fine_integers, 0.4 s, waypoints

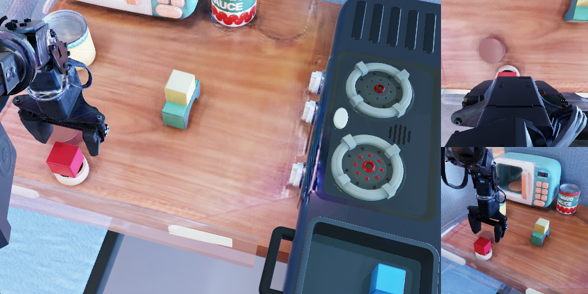R 260 106 75, -1 0 -100, 4 -100 0, 56. Camera 8 -146 611, 47 14 -87, 28 -96 0
26020,10608,7522,31406,566,-191,5563

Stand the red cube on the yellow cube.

24948,11752,7122,31386,727,-2,5600
